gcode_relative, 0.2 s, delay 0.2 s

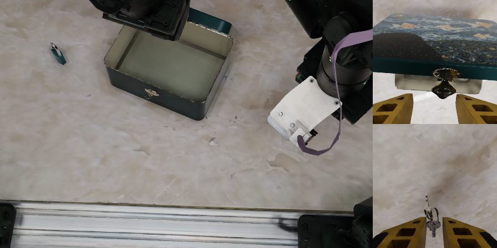R 184 -240 103, 14 -15 -98, 71 70 -1, 12. L 249 9 179, 26 -8 -96, -31 -95 0, 37. Camera -104 -49 709, 37 1 -93, 4 -100 0

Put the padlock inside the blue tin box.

T1 G91 G1 X0.0 Y0.0 Z0.0 A0.0 B0.0 C0.0 S0.0
T2 G91 G1 X4.4 Y26.9 Z-4.2 A-0.3 B2.3 C7.9 S38.2
